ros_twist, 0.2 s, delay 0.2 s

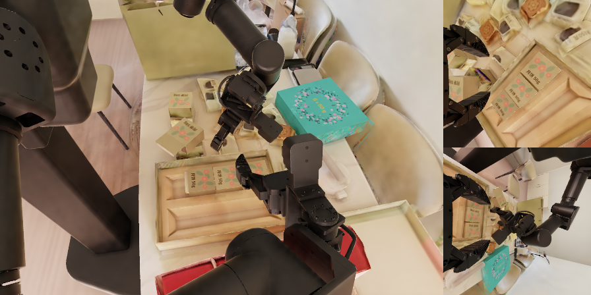R 382 -191 352, -6 90 -43, 100 7 0, 86. L 334 22 152, -18 19 -97, -70 -72 -1, 85. Camera 243 -513 838, 9 59 -80, 99 -15 0

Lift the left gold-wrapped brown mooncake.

right_twist: {linear: {x: 0.000, y: 0.000, z: 0.000}, angular: {x: 0.00, y: 0.00, z: 0.00}}
right_gripper: {position: 0.086}
left_twist: {linear: {x: 0.034, y: 0.130, z: -0.043}, angular: {x: -0.03, y: 0.05, z: -0.66}}
left_gripper: {position: 0.084}
